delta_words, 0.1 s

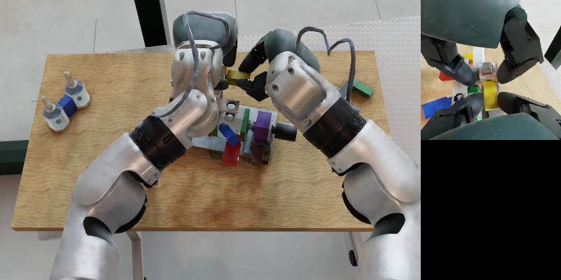R 31 583 407, -73 68 13, 26 9 96, 14, tips -25 68 122, -23 89 119, -53 37 50. L 6 572 409, 29 96 -2, 26 -5 96, 27, tips 18 63 119, 21 97 117, 49 35 46. Camera 803, -3 89 46, 100 3 0

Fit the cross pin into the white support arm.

R left 6 up 1 away 1 tipaway 1 ccw 1 tipleft 1 close 14t500500500i500500500m500500500 L left 5 down 3 away 2 ccw 1 open 10t500499500m500500500
